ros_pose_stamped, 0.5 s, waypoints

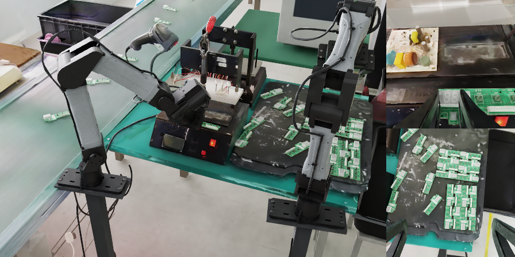R 275 -361 313, 49 -2 -87, -2 -100 1, 98. L 250 55 108, 77 -12 -62, -18 -98 -3, 23. Camera -876 -176 883, 80 17 -58, 21 -98 0
right_pose: {position: {x: 0.2750, y: -0.3610, z: 0.3133}, orientation: {x: 0.967, y: -0.010, z: 0.253, w: 0.006}}
right_gripper: {position: 0.0982}
left_pose: {position: {x: 0.2504, y: 0.0550, z: 0.1076}, orientation: {x: 0.897, y: -0.087, z: 0.434, w: 0.025}}
left_gripper: {position: 0.0234}

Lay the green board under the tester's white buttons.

right_pose: {position: {x: 0.2750, y: -0.3609, z: 0.3134}, orientation: {x: 0.967, y: -0.010, z: 0.253, w: 0.006}}
left_pose: {position: {x: 0.2541, y: 0.0500, z: 0.1240}, orientation: {x: 0.888, y: -0.071, z: 0.454, w: 0.030}}
left_gripper: {position: 0.0116}
